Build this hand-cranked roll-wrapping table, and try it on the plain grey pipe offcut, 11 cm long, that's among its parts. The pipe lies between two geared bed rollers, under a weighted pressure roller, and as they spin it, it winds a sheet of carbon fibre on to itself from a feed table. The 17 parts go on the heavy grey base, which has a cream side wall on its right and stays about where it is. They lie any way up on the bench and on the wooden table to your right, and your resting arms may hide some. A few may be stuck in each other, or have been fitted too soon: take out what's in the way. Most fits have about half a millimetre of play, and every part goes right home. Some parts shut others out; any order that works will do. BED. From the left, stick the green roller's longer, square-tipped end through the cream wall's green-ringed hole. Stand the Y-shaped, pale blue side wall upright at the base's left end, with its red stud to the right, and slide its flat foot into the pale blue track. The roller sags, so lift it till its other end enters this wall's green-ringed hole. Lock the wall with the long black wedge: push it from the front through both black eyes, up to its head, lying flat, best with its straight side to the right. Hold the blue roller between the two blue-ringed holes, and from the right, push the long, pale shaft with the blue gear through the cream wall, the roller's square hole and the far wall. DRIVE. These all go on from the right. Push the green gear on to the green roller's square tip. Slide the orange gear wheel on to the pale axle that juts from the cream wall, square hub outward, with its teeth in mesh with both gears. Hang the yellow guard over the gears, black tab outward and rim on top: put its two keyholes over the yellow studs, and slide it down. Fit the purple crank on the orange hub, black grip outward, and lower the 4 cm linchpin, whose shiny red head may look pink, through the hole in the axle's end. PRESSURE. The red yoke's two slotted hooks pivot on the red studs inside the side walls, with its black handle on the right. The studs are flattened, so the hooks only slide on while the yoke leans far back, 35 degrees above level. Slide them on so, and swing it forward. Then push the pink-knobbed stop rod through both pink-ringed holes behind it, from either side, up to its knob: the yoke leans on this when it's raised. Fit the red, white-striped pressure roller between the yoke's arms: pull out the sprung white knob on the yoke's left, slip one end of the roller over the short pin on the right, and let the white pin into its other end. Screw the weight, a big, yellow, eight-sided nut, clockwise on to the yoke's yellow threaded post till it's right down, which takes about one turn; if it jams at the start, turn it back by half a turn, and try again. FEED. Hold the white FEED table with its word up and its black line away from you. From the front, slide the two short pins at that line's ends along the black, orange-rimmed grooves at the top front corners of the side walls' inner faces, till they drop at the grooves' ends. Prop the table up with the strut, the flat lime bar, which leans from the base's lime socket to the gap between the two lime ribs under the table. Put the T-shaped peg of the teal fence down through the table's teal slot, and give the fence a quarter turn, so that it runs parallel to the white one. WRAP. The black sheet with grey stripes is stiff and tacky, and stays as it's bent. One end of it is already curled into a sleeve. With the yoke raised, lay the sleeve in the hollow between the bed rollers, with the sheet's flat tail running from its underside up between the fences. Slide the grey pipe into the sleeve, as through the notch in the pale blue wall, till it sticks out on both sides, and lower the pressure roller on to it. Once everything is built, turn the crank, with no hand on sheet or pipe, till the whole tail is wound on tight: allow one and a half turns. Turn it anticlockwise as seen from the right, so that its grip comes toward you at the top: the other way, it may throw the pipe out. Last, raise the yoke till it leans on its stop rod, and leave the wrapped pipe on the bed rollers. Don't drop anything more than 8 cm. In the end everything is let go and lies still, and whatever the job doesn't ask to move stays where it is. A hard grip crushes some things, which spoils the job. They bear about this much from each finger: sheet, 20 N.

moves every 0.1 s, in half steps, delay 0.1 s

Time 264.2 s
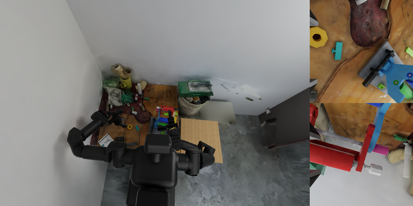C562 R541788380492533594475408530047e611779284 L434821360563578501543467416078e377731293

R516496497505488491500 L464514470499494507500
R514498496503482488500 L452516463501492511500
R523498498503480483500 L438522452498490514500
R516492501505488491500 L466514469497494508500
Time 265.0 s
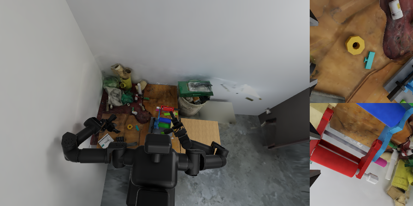C562 R546789378474531591455412517047e626762279 L416826348550586508557474422078e375721284

R516492501505490491500 L465514468500496509500e501470493
R514496498506482489500 L453516460499494512500
R527498501506480484500 L441520453499492516500
R520496504504490489500 L465514468498494510500
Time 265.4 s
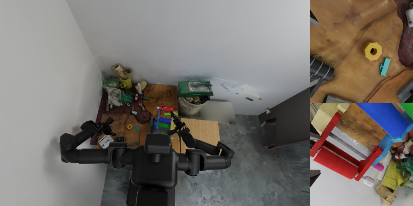C562 R548789377465530589447415508047e631753277 L407830342542590511562480424079e375715281

R520496504504490489500 L467514467498496510500
R515496500503482488500 L451518461500494513500
R526496503504484485500 L445518453498492514500
R518494505505490491500 L463512469498494510500
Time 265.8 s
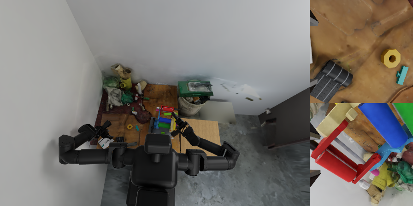C562 R551789376458532585440420500047e634745275 L398833336534593512567485427079e376712279

R514496502503492492500 L470510474499496507500
R512496501503490492500 L471510476499498507500
R515496504504492494500 L468510473500496509500
R513496505504494494500 L475508479499496507500
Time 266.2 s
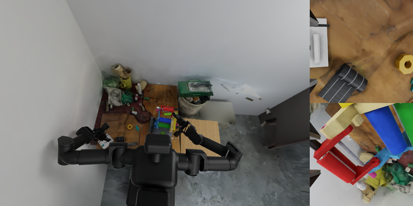C562 R552789376453532582437423494047e635741274 L393834332529595514570489429079e376710278

R510496502502496495500 L480508481498498505500
R510494502503496497500 L483506486
R508496503503496497500 L485504487500498504500
R509498505 L486504489
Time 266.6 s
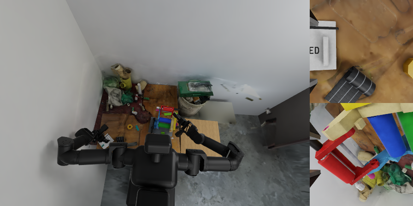C562 R553789376451533581435424491047e636739273 L390836330526596514571491430079e376709277

R506496504503498497500 L490502487
R506496504503496497500 L488504488499500503500
R508496503 L488504488
R508494503 L491502491499498503500
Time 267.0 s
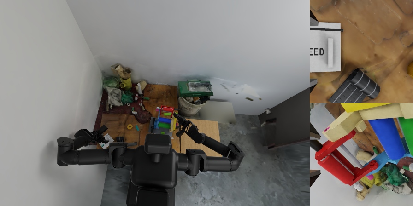C562 R554789376450533580434426489047e636738273 L388836328525596514571492430079e376709277

R503496503 L494500492
R501496502 L497500495
L500500496
L500500496
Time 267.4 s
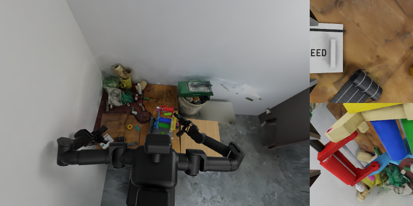C562 R554788376450532580434426489047e636738273 L387836328524596514572492431079e376709277

L500500496
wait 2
R512502497502486490500
R522502494506472480500
R534498502509470476500
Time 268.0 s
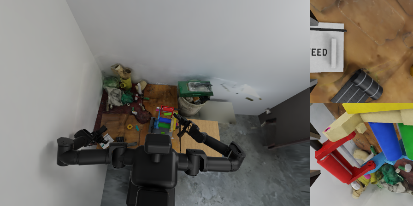C562 R555789375444535575431430480047e636735272 L387836328524596514572492431079e376709277

R531498501508470479500
R531498501508470479500
R531498501508470479500
R531498501510470478500
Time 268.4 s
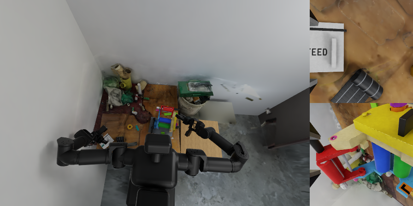C562 R561789373433541562429443460047e637731272 L387836328524596514572492431079e376709277

R531498501510470478500
R529500500508470479500
R525500502508470479500
R520506506508470479500
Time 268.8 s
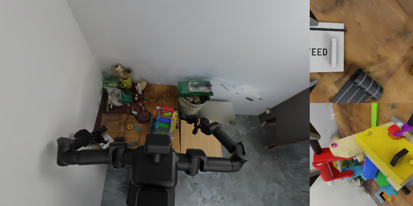C562 R567790372427549547432457440047e637731274 L387836328524596514572492431079e376709277

R518510509509470481500
R511518515509470481500
R507526519506470480500
R497536526507470481500
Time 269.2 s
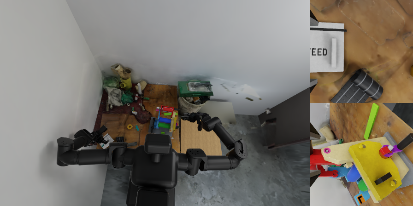C562 R570794374426559533443471424047e635736281 L387836328524596514572492431079e376709277

R493546532509470481500
R487558533505470482500
R482560537504474485500
R483546530504480489500
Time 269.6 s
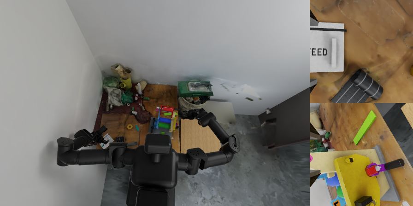C562 R569805381429568520457482412047e630744292 L387836328524596514572492431079e376709277

R485546529503480488500
R486556535506478484500
R480550529504480489500
R484552527503480488500
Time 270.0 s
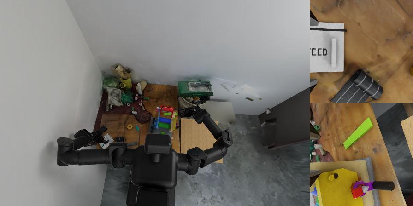C562 R566815387433573512470488405047e624750302 L387836328524596514572492431079e376709277

R486558535506476484500
R481550531503480488500
R485552529503480488500
R488554532504478485500
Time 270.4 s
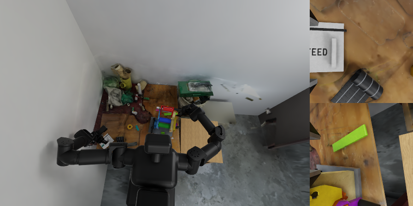C562 R564826393440580505484494401047e615754311 L387836328524596514572492431079e376709277

R485550529503480488500
R491528518503490492500
R495524513501492493500
R495526513501490493500
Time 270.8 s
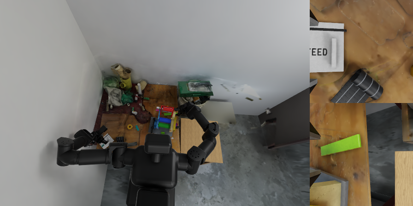C562 R562833398446584501494497400047e608756318 L387836328524596514572492431079e376709277

R489526514502490495500
R494522511502492495500
R495518509502494495500
R494514507500494496500e484488518
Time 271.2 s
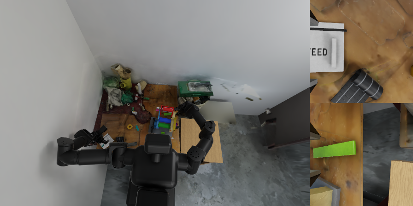C562 R561837400449586499499499400047e602757322 L387836328524596514572492431079e376709277

R495512504500494496500e484486518
R501510506502494495500
R496510506
R495512504501496497500
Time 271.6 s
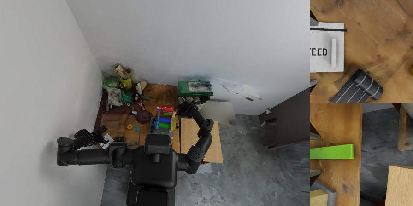C562 R561839402450587498502499400047e600756325 L387836328524596514572492431079e376709277

R496510502
R496506502
Re496492506
hold
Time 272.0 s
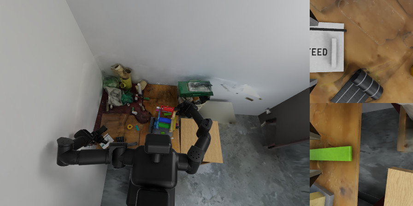C562 R560840402451587498503499400047e598756326 L387836328524596514572492431079e376709277

hold
hold
hold
hold
hold
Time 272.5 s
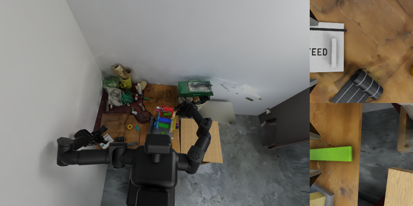C562 R560840402451587498504499400047e597756326 L387836328524596514572492431079e376710277

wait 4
R487522500501498502500 L511520510
R476542500 L521536517497498499500
R479542497 L524532518
R488530497 L514528516
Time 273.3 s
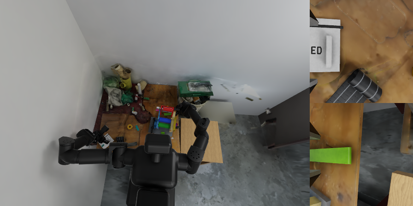C562 R556846402450587497505500400047e593758327 L391841329524596512572491432079e376713279

R493522499 L510528513
R492520497 L510526508
R492516497 L507522506
R495512498 L503518503
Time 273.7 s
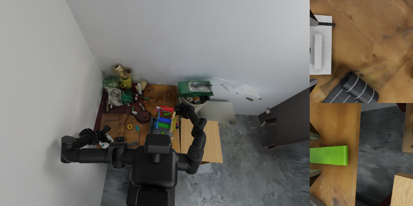C562 R555849402450587498505500400047e588760328 L393846331524596513572491432079e375718281

R499506498501498502462 L502514504
R501504497501500502462 L502512504
R504504498500500500474 L501514502
R502502499499500498485 L501514502
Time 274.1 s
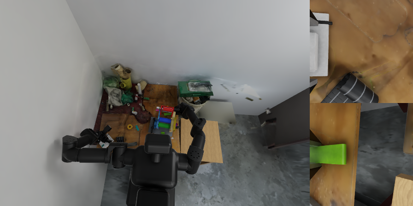C562 R554850402450586498505501400025e587761328 L393848332524596513572491432079e375720282

R501502497497500499485 L503512501
R501502497500500500485 L503510503
L501508502500500500463
L498504501500500500463
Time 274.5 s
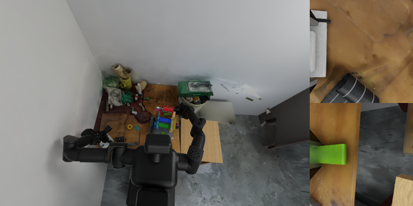C562 R554850402450586498505501400025e587761328 L394850332524596513572491432068e375722283

L498502501500500500475
L500502500500500500483
L500502500500500500483
L500502500500500500483
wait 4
R505474496498504501490 L500474500
R506448493497508503490 L500446500
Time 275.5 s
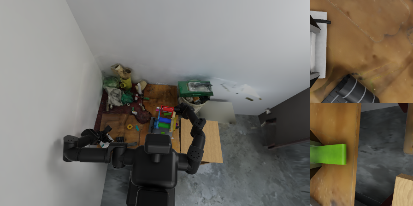C562 R555850401450587497504499400025e591760327 L393849331524596512572490432060e375720282

R510442493500518513490 L517434508501500497490
R508450490499526521490 L535440508501500493490
R517466479494530520490 L554458508501500488490
R515468480494532520490 L561472507500498487490
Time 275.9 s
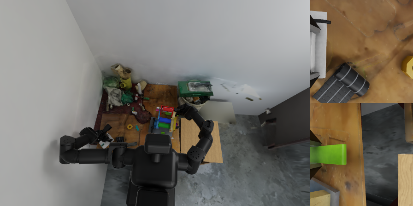C562 R558841397441581504486495401025e605757320 L399838331528595512572487432060e376714279

R515466480495532522490 L569478506500500487490
R517468479497530521490 L567478506499500487490
R517468479496530520490 L569478506499502487490
R517468479494532520490 L571478505500504487490
